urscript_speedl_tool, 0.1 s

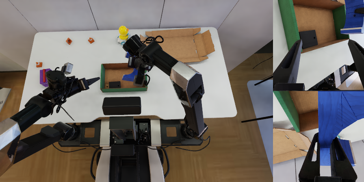R 1 681 353, -20 94 29, -97 -23 9, 16. L -206 660 272, 61 54 58, 73 -67 -14, 71. Camera 820, 0 95 31, 100 0 0

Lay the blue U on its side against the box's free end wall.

speedl(in_tool([0.026, -0.040, 0.018, 0.32, 0.22, -0.30]), a=5) # right
rq_move(255) # right
speedl(in_tool([0.012, -0.102, -0.106, 0.47, -0.03, 0.14]), a=5) # left
rq_move(62) # left
